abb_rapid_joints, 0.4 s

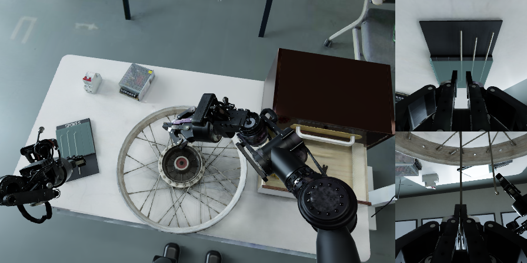R joints 79 8 -16 32 -89 2 40, 440 133 217, 11 83 -55, -98 17 8, 3. L joints -65 57 36 -96 43 21 25, 326 444 75, 46 23 -86, -45 89 0, 16. Camera 155 -5 950, 36 7 -93, 18 -98 0
T_ROB_R: MoveAbsJ [79.3,7.8,-16.2,32.3,-88.9,2.3,39.6], vmax, fine, tool0;
T_ROB_R: g_MoveTo 2.6;
T_ROB_L: MoveAbsJ [-64.7,57.2,35.8,-96.1,43.2,21.2,24.7], vmax, fine, tool0;
T_ROB_L: g_MoveTo 15.9;

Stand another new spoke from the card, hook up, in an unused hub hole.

T_ROB_R: MoveAbsJ [78.4,9.8,-16.4,28.6,-89.1,2.1,41.1], vmax, fine, tool0;
T_ROB_R: g_MoveTo 0.0;
